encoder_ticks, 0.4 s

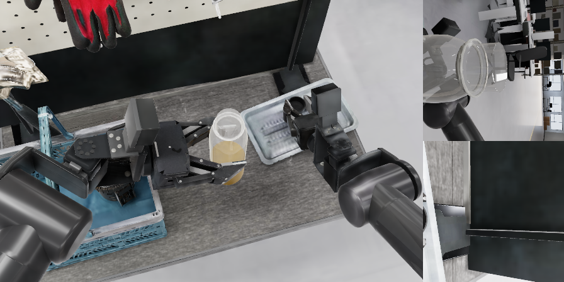R joints -19 -16 26 -53 -29 1 -10, 595 -259 30, 88 -1 -47, -1 -100 0, 38. L joints -35 35 -50 -97 35 12 -49, 423 -48 290, -4 -97 -24, -100 5 -2, 54. Camera 149 59 921, 42 -12 -90, -27 -96 0
1830,1871,2348,1442,1714,2057,1929,38,1655,2442,1475,941,2442,2185,1490,54

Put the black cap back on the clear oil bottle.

1850,1850,2345,1376,1704,2089,1915,0,1655,2442,1475,941,2442,2185,1490,12
